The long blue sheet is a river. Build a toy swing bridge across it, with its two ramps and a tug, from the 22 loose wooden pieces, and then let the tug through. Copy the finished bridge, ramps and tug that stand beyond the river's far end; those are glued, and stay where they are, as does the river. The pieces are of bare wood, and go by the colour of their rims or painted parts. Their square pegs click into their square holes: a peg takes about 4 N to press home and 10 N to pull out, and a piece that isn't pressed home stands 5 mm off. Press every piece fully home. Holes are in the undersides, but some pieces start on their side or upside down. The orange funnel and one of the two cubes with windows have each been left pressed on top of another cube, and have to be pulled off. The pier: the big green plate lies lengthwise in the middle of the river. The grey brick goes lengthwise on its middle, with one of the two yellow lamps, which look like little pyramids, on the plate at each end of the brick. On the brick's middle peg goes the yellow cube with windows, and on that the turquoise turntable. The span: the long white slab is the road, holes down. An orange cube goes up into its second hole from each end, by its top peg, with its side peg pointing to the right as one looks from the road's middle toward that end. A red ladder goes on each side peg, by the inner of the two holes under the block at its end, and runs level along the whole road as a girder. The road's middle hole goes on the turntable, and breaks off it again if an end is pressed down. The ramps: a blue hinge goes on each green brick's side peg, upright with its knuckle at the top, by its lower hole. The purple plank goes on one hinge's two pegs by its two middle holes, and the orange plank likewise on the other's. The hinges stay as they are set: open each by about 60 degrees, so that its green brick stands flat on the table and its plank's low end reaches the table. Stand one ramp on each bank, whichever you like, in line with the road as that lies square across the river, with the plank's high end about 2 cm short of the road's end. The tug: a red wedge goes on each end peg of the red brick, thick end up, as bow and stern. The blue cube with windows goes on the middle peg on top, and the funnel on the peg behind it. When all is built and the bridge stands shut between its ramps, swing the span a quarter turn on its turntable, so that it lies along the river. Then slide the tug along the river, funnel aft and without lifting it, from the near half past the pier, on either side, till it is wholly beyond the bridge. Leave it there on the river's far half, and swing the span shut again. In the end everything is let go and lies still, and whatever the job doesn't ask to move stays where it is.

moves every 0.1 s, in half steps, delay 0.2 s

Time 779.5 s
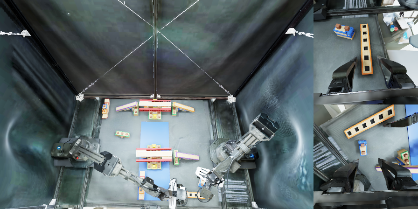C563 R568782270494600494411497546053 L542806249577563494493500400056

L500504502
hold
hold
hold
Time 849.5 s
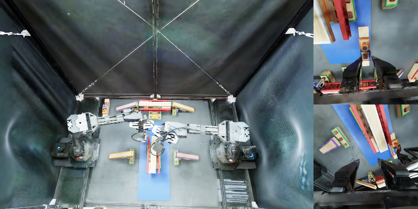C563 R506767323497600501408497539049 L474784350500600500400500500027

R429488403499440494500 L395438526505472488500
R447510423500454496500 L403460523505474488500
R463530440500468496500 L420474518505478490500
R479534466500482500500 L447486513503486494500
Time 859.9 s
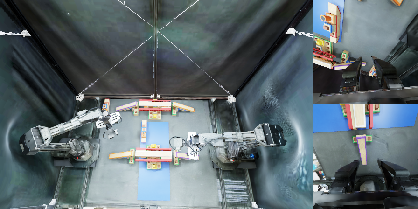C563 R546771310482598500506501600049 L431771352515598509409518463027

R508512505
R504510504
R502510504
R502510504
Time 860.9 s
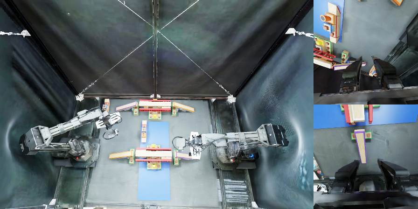C563 R548773311483599500506501600049 L431772352515598509409518463027

hold
hold
hold
hold
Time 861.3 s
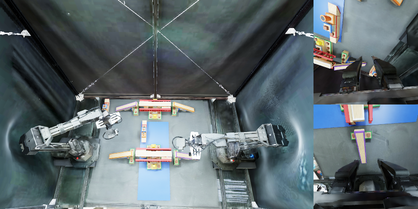C563 R549773311483599500506501600049 L431772352515598509409518463027

hold
hold
hold
hold
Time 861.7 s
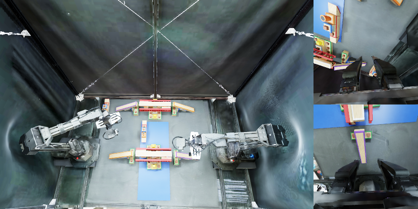C563 R549773311483599500506501600049 L431772352515598509409518463027

hold
hold
hold
hold
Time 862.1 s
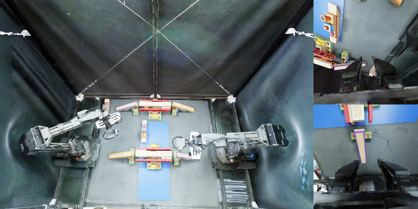C563 R549773311483599500506501600049 L431772352515598509409518463027

done
